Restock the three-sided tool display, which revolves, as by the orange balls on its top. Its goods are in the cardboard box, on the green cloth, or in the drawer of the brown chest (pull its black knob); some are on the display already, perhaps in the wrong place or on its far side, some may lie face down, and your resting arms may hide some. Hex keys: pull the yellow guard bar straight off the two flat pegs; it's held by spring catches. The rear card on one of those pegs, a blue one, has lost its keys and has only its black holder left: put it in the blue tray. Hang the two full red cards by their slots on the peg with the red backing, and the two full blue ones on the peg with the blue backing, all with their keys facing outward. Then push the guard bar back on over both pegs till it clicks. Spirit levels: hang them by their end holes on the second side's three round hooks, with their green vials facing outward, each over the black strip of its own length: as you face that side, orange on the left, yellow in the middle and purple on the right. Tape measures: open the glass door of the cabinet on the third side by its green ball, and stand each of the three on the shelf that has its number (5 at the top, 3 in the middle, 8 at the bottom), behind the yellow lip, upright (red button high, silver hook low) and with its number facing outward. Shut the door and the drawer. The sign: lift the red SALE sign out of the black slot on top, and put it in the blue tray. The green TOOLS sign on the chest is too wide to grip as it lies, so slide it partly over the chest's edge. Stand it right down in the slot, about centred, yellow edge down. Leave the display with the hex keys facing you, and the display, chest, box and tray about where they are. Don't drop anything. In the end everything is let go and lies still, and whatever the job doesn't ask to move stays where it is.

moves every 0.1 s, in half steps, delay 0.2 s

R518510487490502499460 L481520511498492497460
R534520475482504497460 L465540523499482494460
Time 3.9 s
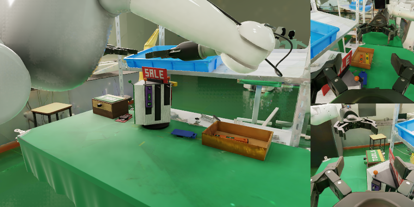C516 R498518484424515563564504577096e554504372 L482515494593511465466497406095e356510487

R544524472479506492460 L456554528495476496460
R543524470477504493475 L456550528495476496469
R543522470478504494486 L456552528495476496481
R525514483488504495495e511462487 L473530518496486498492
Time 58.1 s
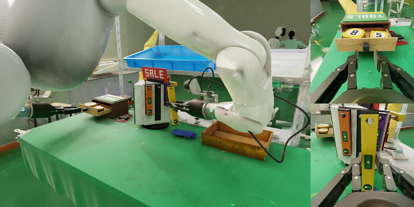C516 R519570480457512590590494544028e547513364 L403587513557524579581501441032e346516407

R480500514505510509490
R487500514506506506490
R490500518505506504490
R487498517505506504490
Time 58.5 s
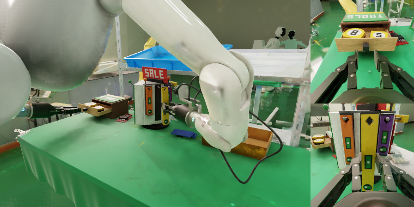C516 R514571484464505593593498536028e539521363 L403587513557524579581501441032e346516407

R491498512504504502490
R493500511501504502490
R495500512501504502490
R493498511504504502490
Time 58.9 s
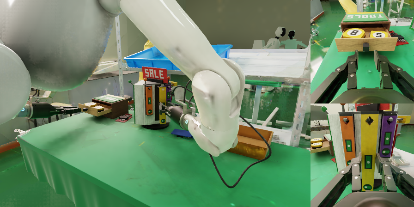C516 R511572486467502594594499533028e536524364 L403587513557524579581501441032e346516407

R495498512504504502490
R497496506
R502496503
R504498502
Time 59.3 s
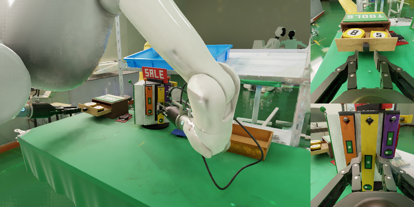C516 R510572488469501595595500531028e534526364 L403587513557524579581501441032e346516407

R504498502
R504498502
R503496501
R503496501
hold
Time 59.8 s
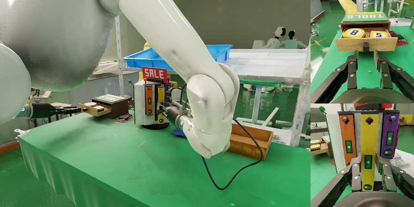C516 R510572488469501595595500531028e534526364 L403587513557524579581501441032e346516407

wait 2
R499498505
R499498510
R497500515499500498490
R495500519
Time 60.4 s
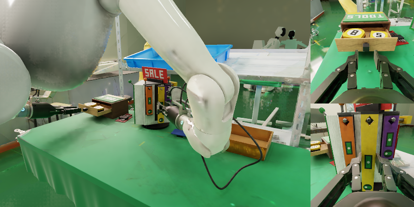C516 R510571489469500595595500531028e534526364 L403587513557524579581501441032e346516407

R494500522
R494502522
R493500516
R495500515
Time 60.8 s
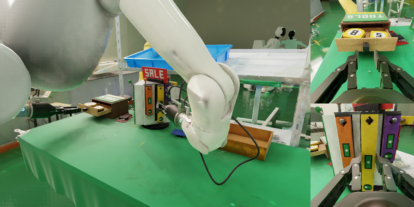C516 R509571493469501595595500531028e534526365 L403587513557524579581501441032e346516407

R495500515
R493500516
R495500512
R495502512
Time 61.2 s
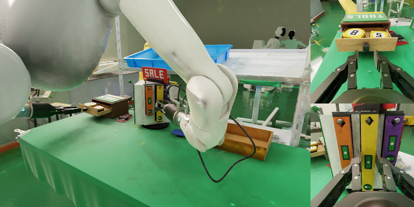C516 R508571496469501595595500531028e534527367 L403587513557524579581501441032e346516407

R494504513
R494504510
R496502505
hold
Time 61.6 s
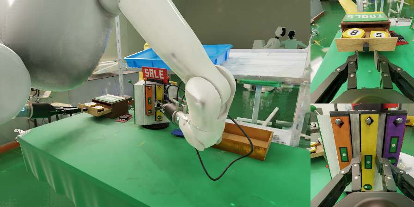C516 R508571498469501595595500531028e534528368 L403587513557524579581501441032e346516407

hold
hold
hold
R497502499499500498514
R500502500499500498510
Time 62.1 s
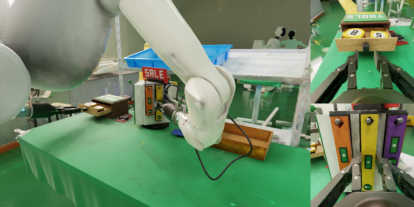C516 R507572498469501595595500531028e534528369 L403587513557524579581501441032e346516407

R503502498500500500507
R503504498
hold
R496498500
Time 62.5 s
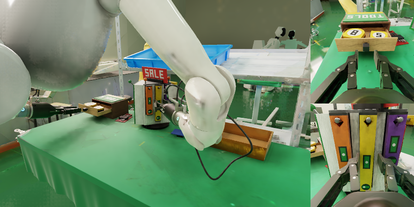C516 R508572498469501595595499531037e534528368 L403587513557524579581501441032e346516407

hold
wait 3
R505502485 L511490498497510495500
R509502472 L522478494492518491500
R516502456 L532466495491524489500
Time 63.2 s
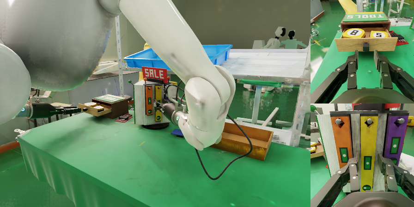C516 R507571497469501595595499531037e534528368 L404587513559524577580499439032e344515410

R521500448 L541460490487528486500
R528500442 L542458492487530489500
R534500436 L539458491485532490500
R526500457 L524474493490520494500
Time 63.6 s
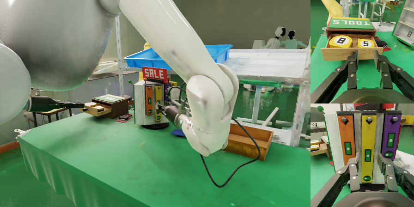C516 R510572487469501595595499531037e534526364 L412579512574524562566486426032e336509421

R525500460 L521478497492516498500
R534496448 L529474490485520495500
R533500450 L526472497488520495500
R515498478 L530470492486522496500
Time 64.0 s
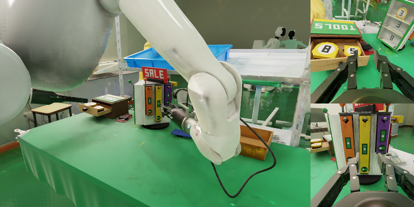C516 R517572477469501595595500531037e534525362 L417573510584526548554475419032e330502434

R503498494 L537462492482526497500
L543454494478530499500
L543456491478530501500
L543454491479530503500
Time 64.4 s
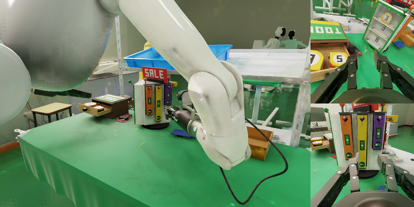C516 R518572474469501595595499531037e534525361 L424566508591529528538462416032e328493451

L542454489478528506500
L543456491479526508500
L547458489478526510500
L547460489479526515500
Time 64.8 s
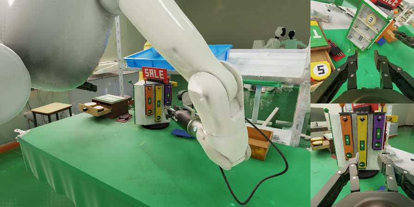C516 R518572474469501595595499531037e534525361 L433557507593535505524448418032e331482469

L549460492481526518500
L551466496484524521500e533590529
L556468497484524521500e562606563
L570470496479524531500e593588599
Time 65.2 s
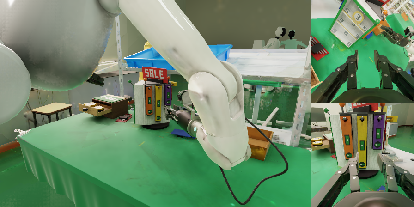C516 R518572474469501595595499531037e534525361 L442549504588545486520437424032e336481478

L584466502479524540500e625556631
L592468507483520550500e644516647
L596468509488516555500e661472652
L595468512497512558500e662434639
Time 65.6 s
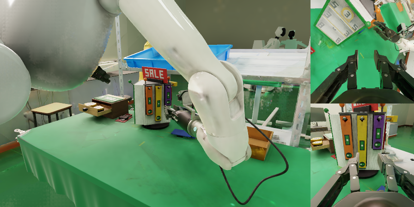C516 R519572474469501595595499531037e534525361 L450546500582550472520430432032e345490486

L592468511503508556500e659404618
Re495500491 L585470506508500549500e642396584
Re495500491 L572474497511498538500
L537492497507500519500
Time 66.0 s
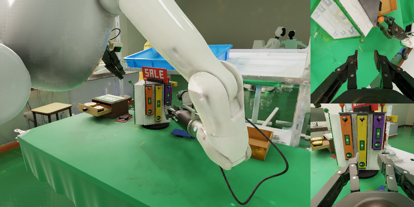C516 R519571474469501595595499531037e534525361 L470540501556575466544438435032e373481508

L536492495508498514500
L537494497508490521500e557436506
L546486492510496517500e562426503
L527492498505498509500
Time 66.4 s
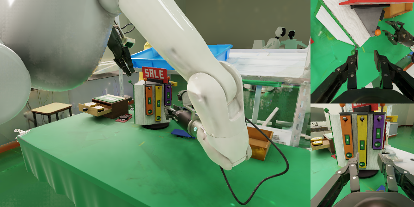C516 R519572474469501595595499531037e534525360 L478539500544585472556449435032e388469513

L520494498506496506500
L520496498507494508500
L526494497509496507500e525450492
L518496499506496506500e517448490
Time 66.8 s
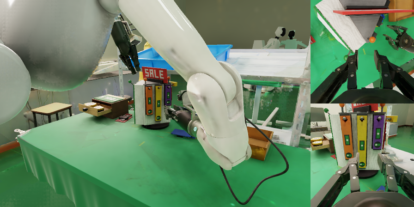C516 R519572474469501595595499531037e534525360 L483537499540589477562455436032e396459513

L517494497505498504500
L515496498503496505500
L515496498503496505500
L514496501505496504500e518462487
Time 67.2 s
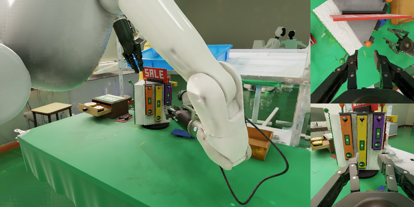C516 R519572474469501595595499531037e534525360 L487537499537591481566460436032e401452511

L509498499e507462489
L506496499
hold
hold
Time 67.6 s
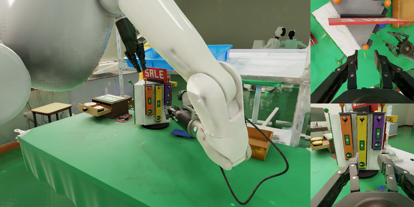C516 R519572474469501595595499531037e534525360 L488536499535592484568463437032e403447510

hold
L507516496
L513532495
L509528495
L507522496
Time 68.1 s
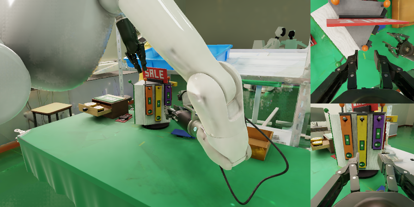C516 R519572474469501595595499531037e534525360 L490539498536592484568463437032e404448510

L508522498
L505524497e504500500
L505518497e503496498
L506512494
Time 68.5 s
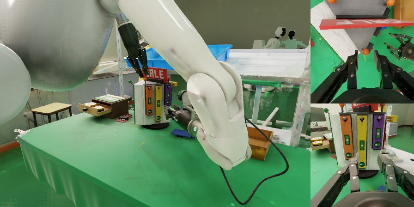C516 R519572474469501595595499531037e534525360 L491544498535592484568463437032e405450511

L507512496
L505516497
L503516498
L502510499498500501482
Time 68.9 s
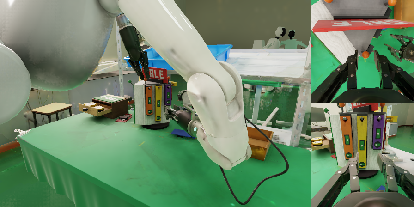C516 R519572474469501595595499531037e534525360 L493546497536592484568463437032e406450511

L500504500498500501482
L499502498500500500488
L498502497
L496502498
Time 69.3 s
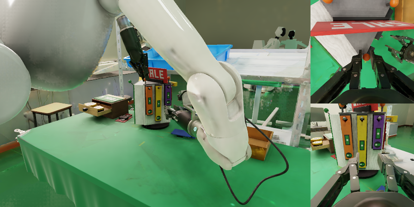C516 R519572474469501595595499531037e534525360 L493547497536592483568462437016e406451511

L497502499
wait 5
L507502491496496500500
L516502484494492501500
L527500482493488500500
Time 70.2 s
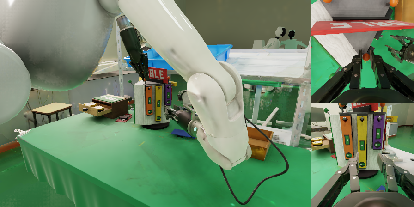C516 R519572474469501595595499531037e534525360 L493547497536592483569462438016e407451511

L534496483494488497500
L531496486495490496500
L523496491498496497500
L520496495498496497500
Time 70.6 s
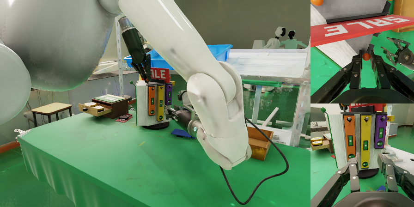C516 R519572474469501595595499531037e534525360 L497548494537591482574460446016e409451511

L521496497496494498500
L526496497496494498500
L524496498498494497500
L524496498498494497500
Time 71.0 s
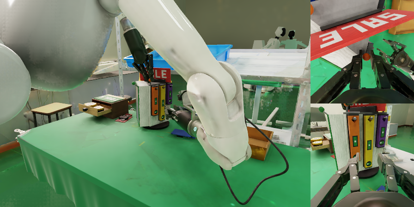C516 R519572474469501595595499531037e534525360 L500548493538591482576458450016e410452511

L522496499498494497500
L516494500
L512494500
L510496501
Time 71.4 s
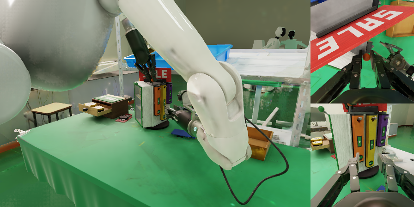C516 R519572474469501595595499531037e534525360 L502548493539590482577457453016e411452511

L510496501
L510494501
L509494499
L507496500
L507496500
L504496500
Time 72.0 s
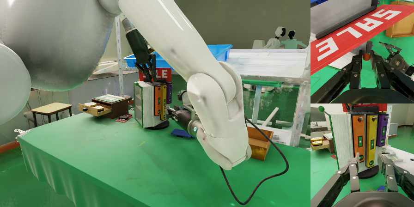C516 R519572474469501595595499531037e534525360 L503548493539590482577457453016e411452511

L503496501
hold
hold
hold
hold
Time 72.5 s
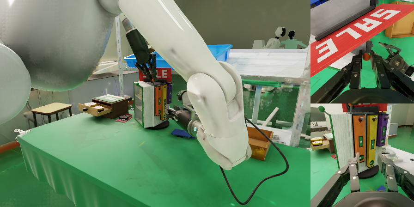C516 R519572474469501595595499531037e534525360 L503548493539590482577457453016e411452511

hold
hold
hold
R496492505493492504495 L498500501500500500516
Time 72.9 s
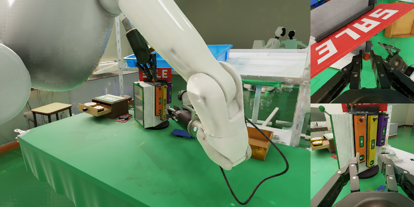C516 R519572474469501595595499531037e534525360 L503547493540590482577457453016e411452511

R493486509489484509495 L498498501500500500516
R499476510484478509500 L487480505501500502510
R493474511479476512500 L476464510
R494472510477476509500 L466456509501504502500
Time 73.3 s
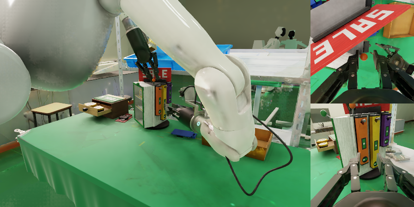C516 R516569476459505591591509540033e541518362 L503545493540590482577456453031e410450510

R494474510475476508500 L455458506499508503500
R495472512474478506500 L442482492500520504500
R495472512474480506500 L432508479500530507500
R499484505485488502500 L450516483500520507500
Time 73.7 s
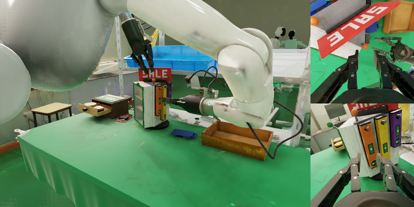C516 R514564478445516582583524551033e551508366 L497537494539590480574457448031e407447510

R499484505484490500500 L450514483499520505500
R490482506470488504500 L436516475499532505500
R502478511483492498500 L450514483497520506500e490494499
R500482507482492497500 L480508493498504504500e494484494
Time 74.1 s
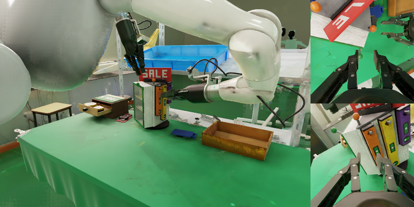C516 R512559480435528571575540553033e557497372 L484539489530591472561459432031e405448510

R491482505469490502500 L496502500
R496464516468492498500 L496504500
R491470512466492497500 L494504501
R492470514466496494500 L494504501
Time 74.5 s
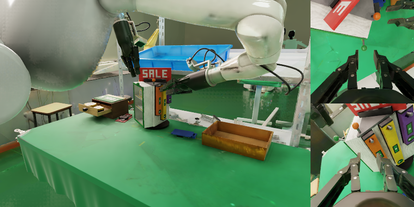C516 R511555482431541560572551547033e562486379 L482539488529591471560459432031e404447510

R489472513465498492500 L494504501e499484494
R489470513468500489500 L496504500e499480494
R489470513467502487500
R492470514469506486500
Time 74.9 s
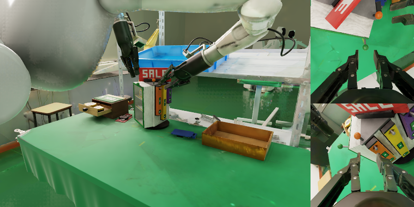C516 R509548485433558547574560531033e563473389 L481540488528591471561459432031e404445509

R491470512470508485500
R494482506484504489500
R493486504488504488500
R498488504482510490500e488462528
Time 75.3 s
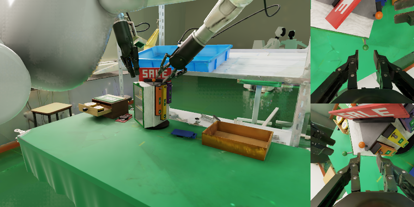C516 R507543488440571538580559516033e562461398 L481540488528591471561460432031e404445509

R494478513487508489500e483462535 Le500484493
R498490504491504493500 Le500482493
R498492501493502492500
R500492500490506492500
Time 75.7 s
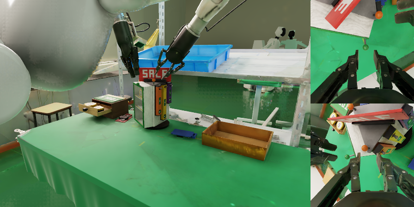C516 R506540489448578534584554505033e560453404 L481540488528591471561459432031e404443508

R496486505492506491500
R498490504490508492500
R496488505492508491500
R498492501496504493500
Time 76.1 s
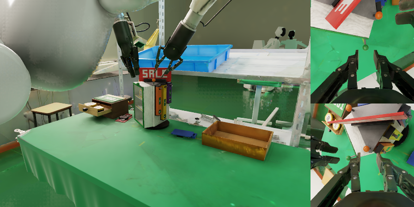C516 R506538490454583531587549495033e557447407 L481540488528591471561460432031e404443508

hold
R504502500
hold
hold
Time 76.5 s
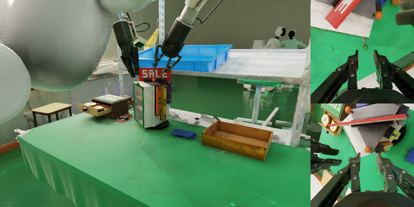C516 R505537490457585530588547493033e556444409 L481540488528591471561459432031e404443508

R494514506 L506518494
R489526509 L510532489
R487526505 L507532491
R490522506 L504524495
R489520509498502501500 L502520496
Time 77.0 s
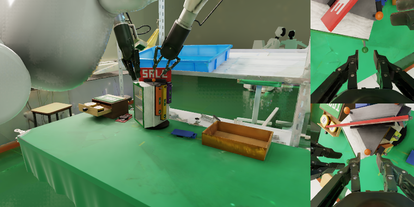C516 R504540492457585531588547493033e555445410 L483544487528591471560459431031e404444509

R489520504 L502518496
R490516503 L503514498
R493514504 L502512496
R493514504 L501512497
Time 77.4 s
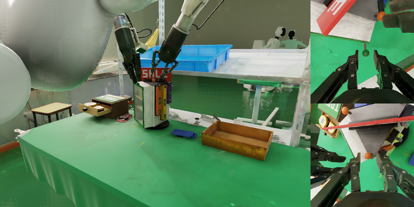C516 R502543493457585530588547492033e555446412 L484547486528591471560459431031e405445509

R493516504 L501514497
R494514501497500499500 L501512497
R496508500497500499482 L501508497500500500478
R498504501500500500482 L500504500500500500478
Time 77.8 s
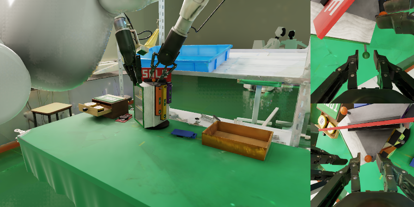C516 R501546494458585530588547492033e555447413 L484550485528591471560459431031e405446510

R501502497500500500488 L498502501500500500487
L498502501500500500495
L498502501500500500494
L498502501500500500494
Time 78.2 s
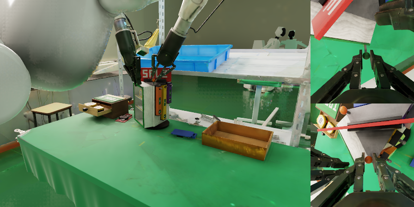C516 R501547494458586530588546492016e555447414 L484550485528591471560459431016e405447510

L498502501500500500504
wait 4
L487500501502510499500
L476500498503522498500
L464500498505528497500
L456500500505534497500
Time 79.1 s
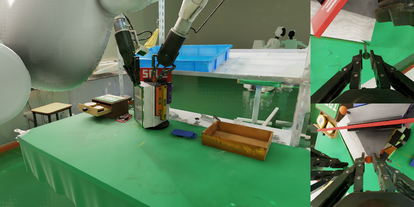C516 R501547494458586530588546492016e555447414 L482550484527591469553459426016e404447510

L454500504507536496500
L455500506507534496500
L455500510506534494500
L456502512508534493500
